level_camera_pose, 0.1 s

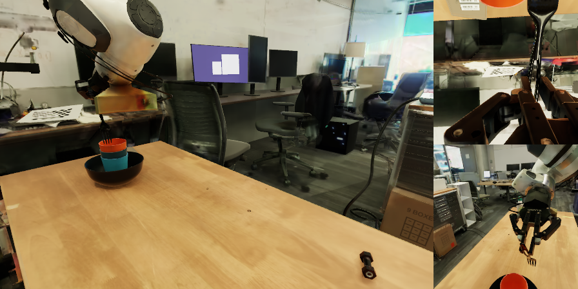R -323 92 681, -59 50 64, -75 -5 -66, 14. Camera 351, 0 31 95, 100 -1 0
R419523420441550564425495434014

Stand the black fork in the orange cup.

R420521423442547567425500434000
